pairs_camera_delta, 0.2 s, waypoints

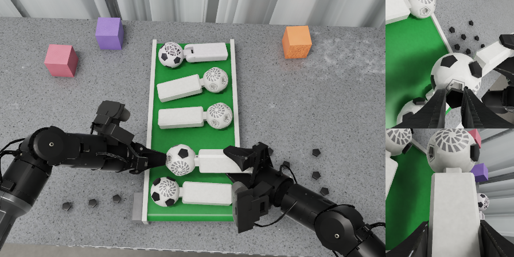R 75 66 721, -65 -36 67, -9 -84 -53, 44. L -70 55 710, 79 11 61, 59 12 -79, 18. Camera 850, -1 -42 -91

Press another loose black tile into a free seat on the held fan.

R: position x=+0 y=+0 z=-1 rotation rx=-0.3 ry=+0.3 rz=+0.0 grip=-44 | L: position x=+1 y=-2 z=-2 rotation rx=+0.1 ry=+0.6 rz=-0.1 grip=-5
